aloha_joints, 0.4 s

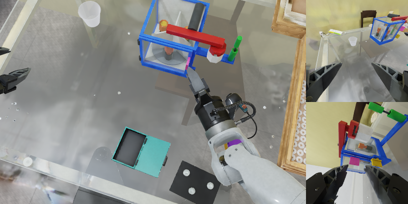R joints -51 -36 5 -104 134 -24 16, 463 -38 124, 78 61 -13, 6 -28 -96, 46. L joints 107 -70 -138 -113 8 36 -76, 355 404 154, 75 -32 -58, -40 -92 -1, 79. Camera 123 -42 834, 32 10 -94, 30 -95 0
[1.875, -1.217, -2.415, -1.971, 0.144, 0.625, -1.331, 1.00, -0.882, -0.627, 0.079, -1.814, 2.343, -0.412, 0.272, 0.58]

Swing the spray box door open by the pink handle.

[1.875, -1.217, -2.415, -1.971, 0.144, 0.625, -1.331, 1.00, -0.971, -0.665, 0.150, -1.690, 2.548, -0.220, 0.538, 0.58]
